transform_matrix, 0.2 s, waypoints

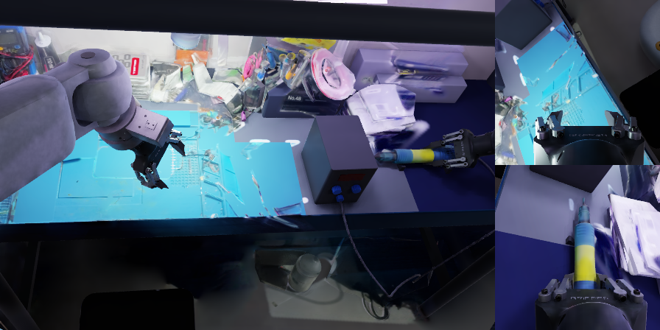R 629 -440 22, 38 49 -79, 90 1 44, 35. L 519 185 129, 18 -40 -90, -81 46 -37, 70. Camera -4 212 864, 58 -19 -80, -12 -98 14
right matrix: -0.224 0.898 0.378 0.629 0.872 0.011 0.490 -0.440 0.436 0.439 -0.786 0.022; gripper: 0.035
left matrix: -0.563 -0.806 0.184 0.519 -0.791 0.461 -0.403 0.185 0.240 -0.372 -0.896 0.129; gripper: 0.070

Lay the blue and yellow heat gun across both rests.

right matrix: -0.222 0.899 0.378 0.629 0.873 0.010 0.488 -0.440 0.435 0.438 -0.787 0.022; gripper: 0.000
left matrix: -0.562 -0.806 0.184 0.519 -0.791 0.460 -0.404 0.185 0.241 -0.373 -0.896 0.129
